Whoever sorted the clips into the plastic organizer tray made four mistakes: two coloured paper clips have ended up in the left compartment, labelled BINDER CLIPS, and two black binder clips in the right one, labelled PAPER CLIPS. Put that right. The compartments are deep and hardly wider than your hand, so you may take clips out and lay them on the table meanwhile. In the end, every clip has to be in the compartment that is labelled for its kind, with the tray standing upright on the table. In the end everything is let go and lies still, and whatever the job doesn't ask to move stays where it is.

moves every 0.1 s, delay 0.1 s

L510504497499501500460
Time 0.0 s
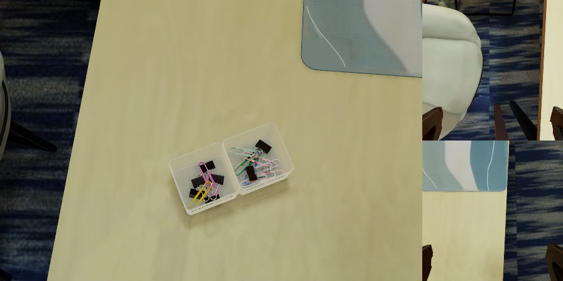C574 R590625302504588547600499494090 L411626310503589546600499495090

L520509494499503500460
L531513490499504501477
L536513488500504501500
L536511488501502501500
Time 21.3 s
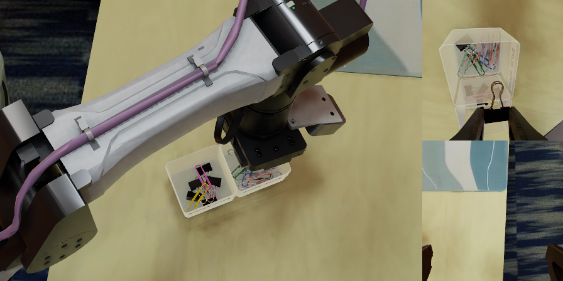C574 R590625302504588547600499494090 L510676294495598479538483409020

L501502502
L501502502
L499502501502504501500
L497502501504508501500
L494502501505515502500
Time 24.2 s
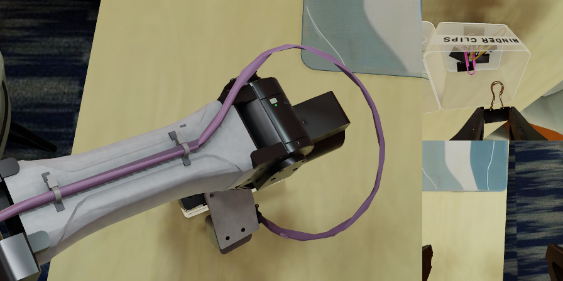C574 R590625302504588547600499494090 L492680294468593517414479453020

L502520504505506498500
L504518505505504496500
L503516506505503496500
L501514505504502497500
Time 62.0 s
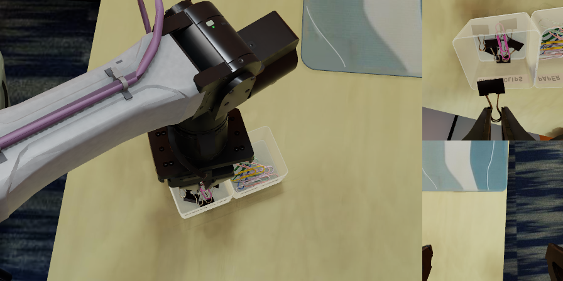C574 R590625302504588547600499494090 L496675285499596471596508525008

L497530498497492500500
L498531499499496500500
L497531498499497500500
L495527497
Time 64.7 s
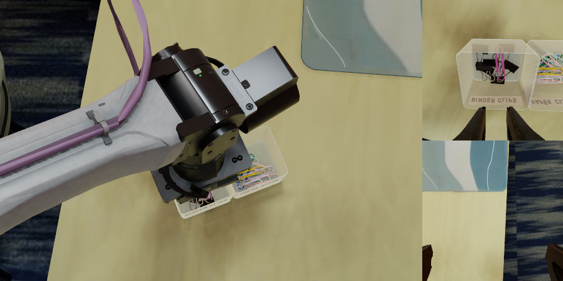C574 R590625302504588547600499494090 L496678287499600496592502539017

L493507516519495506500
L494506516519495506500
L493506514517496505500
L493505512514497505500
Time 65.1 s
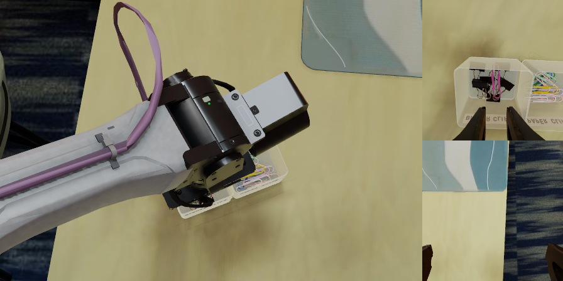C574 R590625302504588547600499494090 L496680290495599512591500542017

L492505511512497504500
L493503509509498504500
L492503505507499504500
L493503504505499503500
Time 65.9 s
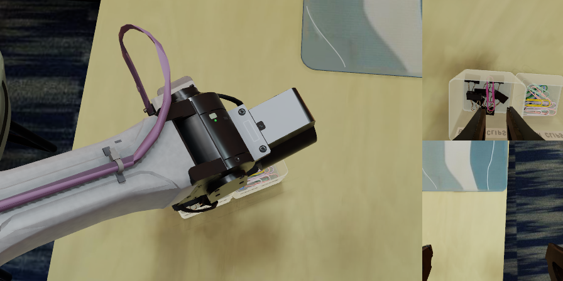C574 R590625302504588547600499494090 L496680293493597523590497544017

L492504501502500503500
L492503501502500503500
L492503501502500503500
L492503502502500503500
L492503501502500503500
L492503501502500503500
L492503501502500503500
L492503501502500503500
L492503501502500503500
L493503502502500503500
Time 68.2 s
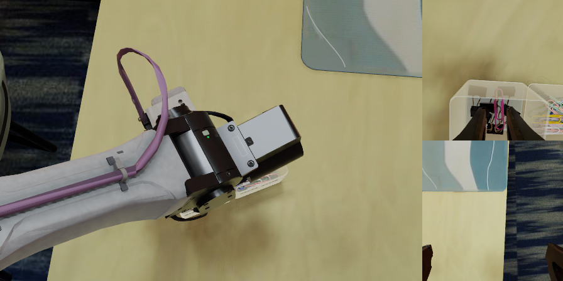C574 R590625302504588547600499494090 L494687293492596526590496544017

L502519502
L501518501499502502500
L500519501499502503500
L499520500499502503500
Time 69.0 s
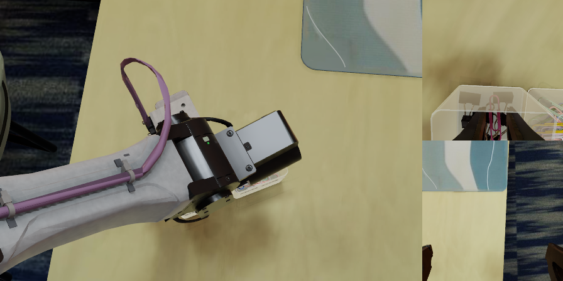C574 R590625302504588547600499494090 L495692294494596527590494543017

L498514499499502503500
L498513500498501503500
L498512500498501504500
L498512499498501504500
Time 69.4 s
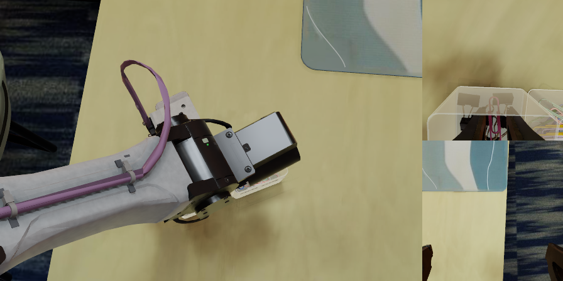C574 R590625302504588547600499494090 L495692294494596528590493543017

L498512499498501504500
L498511499498501503500
L498510500498501503500
L498510500498501503500
L498510499498501503500
L498510499498501503500
L498510499498501503500
L498510499498501503500
L498510500498501503500
L499509500499501503500
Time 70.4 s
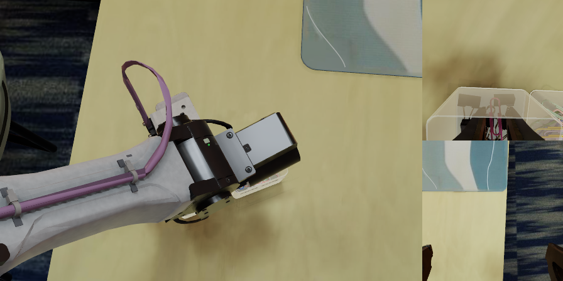C574 R590625302504588547600499494090 L494693294493596527590495543017

L500506500
L501503501
L501502501
L501502501
L501502501
L501502501
L501502501
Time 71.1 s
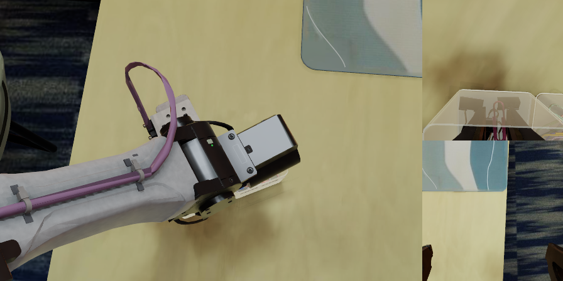C574 R590625302504588547600499494090 L494695293491596526590496543017

hold
hold
hold
L502499500
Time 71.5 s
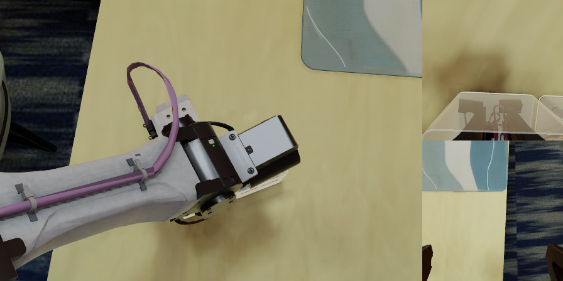C574 R590625302504588547600499494090 L494696294490596527591497542017

L502499500
L502499500
L502499500500501499495
L502499500499501499495
L502499500499500499495
L502499500499500499495
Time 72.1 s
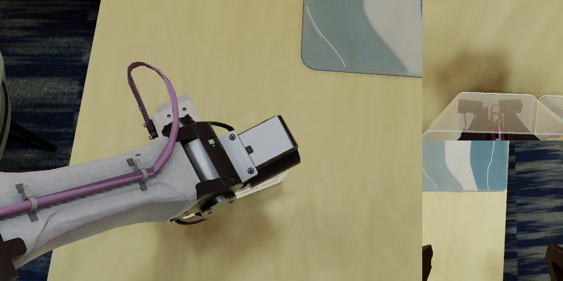C574 R590625302504588547600499494090 L494696294490596527591498542012

L502499500500500499495
L502499500500500499495
L502499500500500499495
L502499500499500499495
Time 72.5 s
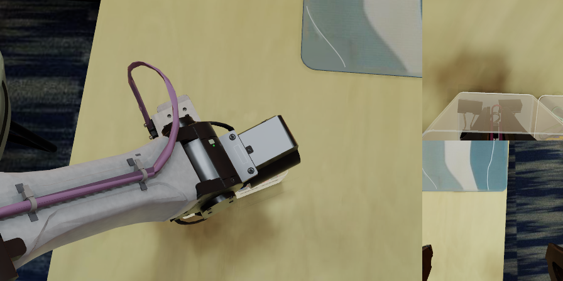C574 R590625302504588547600499494090 L494696294490596527591498542009

L502495500499500499507
L502492500
L501484499
L500478497
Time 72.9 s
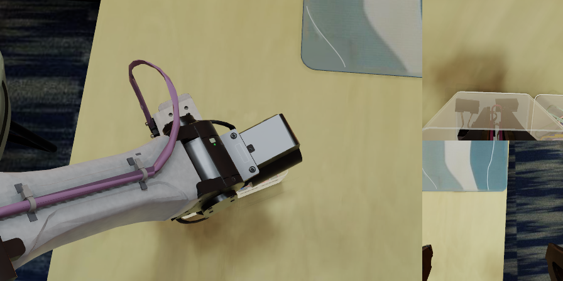C574 R590625302504588547600499494090 L494695294491596527591497541009

L499467496
L499458495
L499452495
L498450495
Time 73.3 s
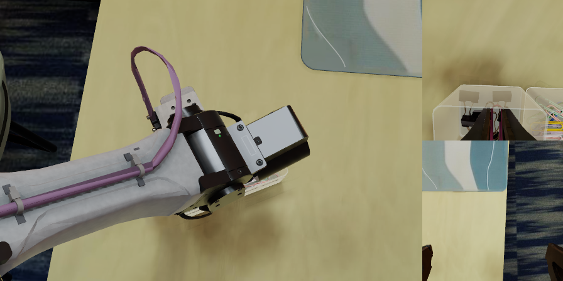C574 R590625302504588547600499494090 L495688294490596526591498541009

L496464495
L494478495
L493488494
L495490495
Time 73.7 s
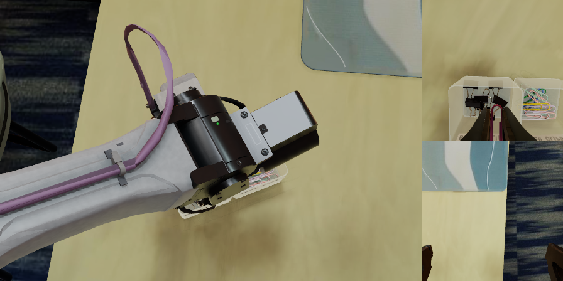C574 R590625302504588547600499494090 L496680294491596527591498541009

L497490496
L498490497
L499490497
L499490497
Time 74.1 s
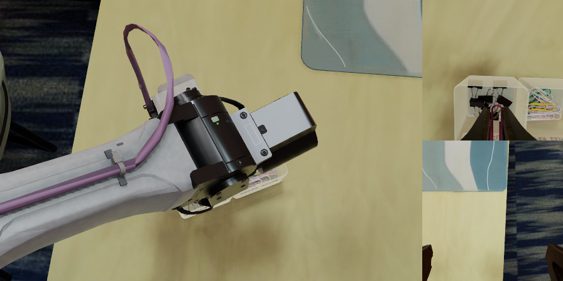C574 R590625302504588547600499494090 L495680294489596526591499541009

L499490497
L499490497
L499490497
L500491498
L500493498
L500497498
hold
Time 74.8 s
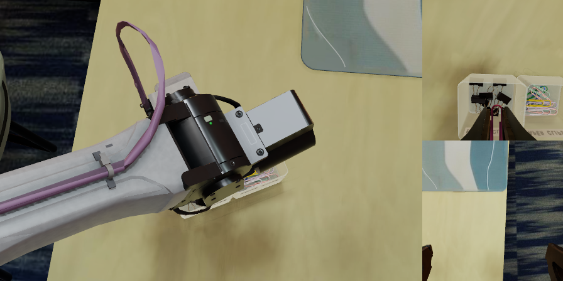C574 R590625302504588547600499494090 L494677293491596526591498541009

hold
L508500501
L514499504499499500500
L527501509499499501500
L535508513498498504500
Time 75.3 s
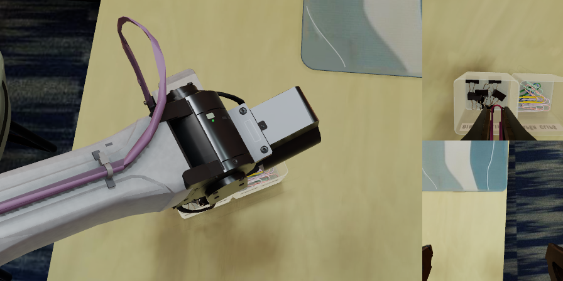C574 R590625302504588547600499494090 L497675294493596527591495541009

L535520512497498507500
L531526510496498508500
L516531505496498508500
L506534502497498506500
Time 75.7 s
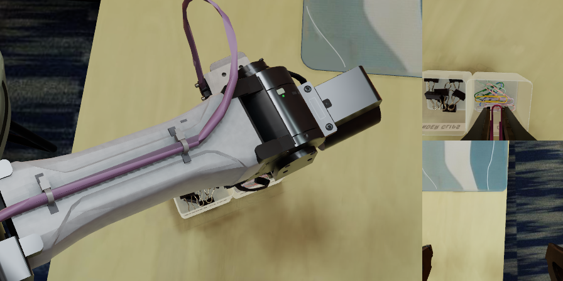C574 R590625302504588547600499494090 L511677299492596526591497541009

L497536499498498505500
L497538499498498504500
L497540499498499503500
L499540500499499503500
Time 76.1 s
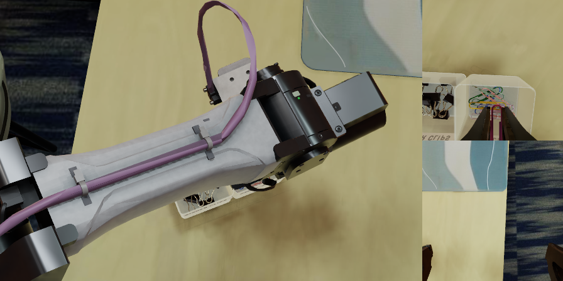C574 R590625302504588547600499494090 L511683299489596525591500542009

L499536500
L500532501
L499528500
L498525500
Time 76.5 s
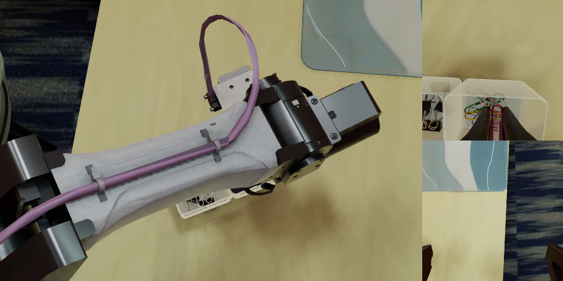C574 R590625302504588547600499494090 L511688300489596525591499542009

L497523499499499503514
L497522499499499503507
L496521499498499504500
L496520499498499504500
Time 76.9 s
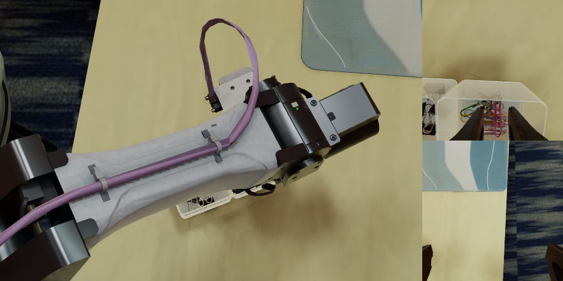C574 R590625302504588547600499494090 L512689300490596525591498542018

L495520498498499504500
L496519499498499504500
L496518499499499503500
L496512499499499503500
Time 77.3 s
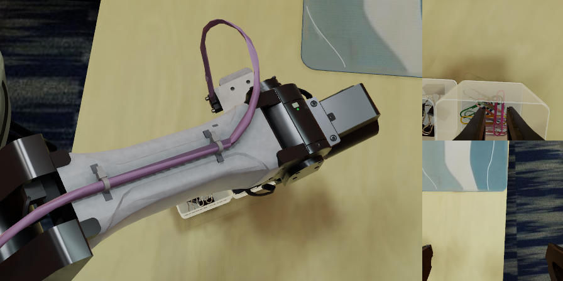C574 R590625302504588547600499494090 L512690300490596525591499542017

L496507499499499503500
L496496499498499504500
L496485499499499503500
L498470499
L495462497499499503500
L495456484500499503500
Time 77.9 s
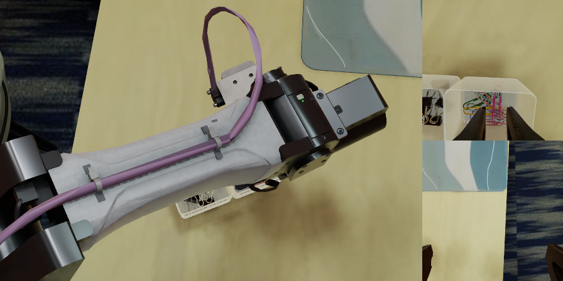C574 R590625302504588547600499494090 L512684300489596525591500542017

L495454472500499503500
L494459459501499505540
L494461456502498505540
L492470466502497504528
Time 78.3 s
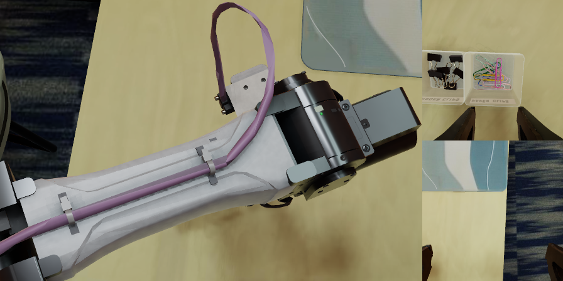C574 R590625302504588547600499494090 L515670291489596525592500540045

L489478478503496504507
L489487492503496504500
L491493501503496503500
L493496505503497502500
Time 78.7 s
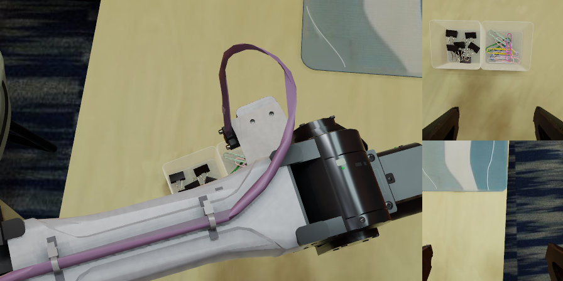C574 R590625302504588547600499494090 L514664281487596525592502540062

L495497506502497501500
L496498506502498501500
L496498506502498501500
L496498506502498501500
L496498506502498501500
L497498506502498501500
L497498506502498501500
L497498506502498500500
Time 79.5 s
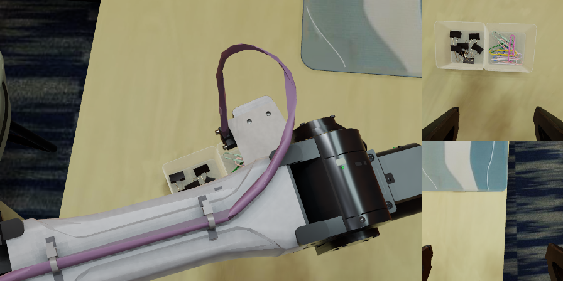C574 R590625302504588547600499494090 L514664281486596525591503541062

L497498505502498501500
L497499505502498501500
L497499505502498501500
L497499506502498501500
L497499506
L497499506
L497499506
L498499506
L498499505
L499500504
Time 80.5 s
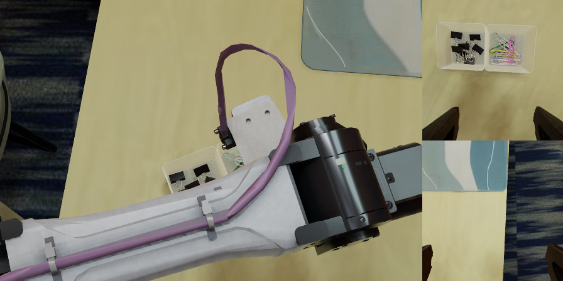C574 R590625302504588547600499494090 L513663282486596526591502542062

L498501503
L498501503
L498501503
L499501503
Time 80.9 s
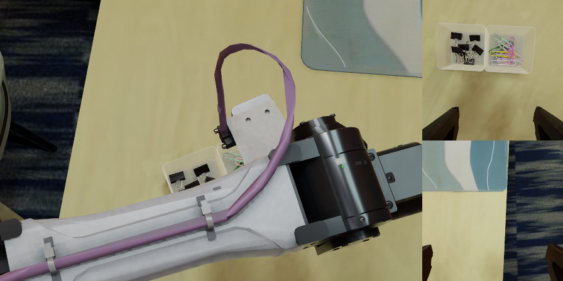C574 R590625302504588547600499494090 L513663282486595526591502542062

L499501503
L499501503
L499502503
L499502503
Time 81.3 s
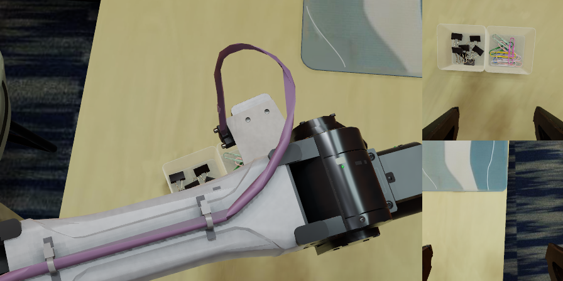C574 R590625302504588547600499494090 L513663282485595526591502542062

L499502503
L499502503
L499502503
L499502502
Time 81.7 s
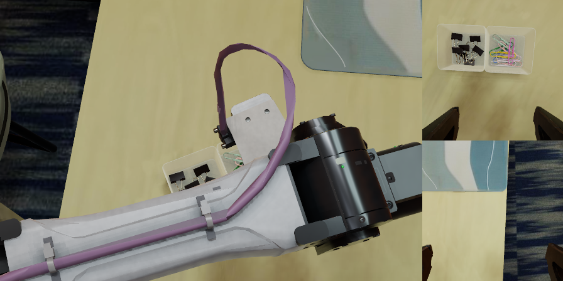C574 R590625302504588547600499494090 L513663282485595526591502542062

L499502503
L499502502
done
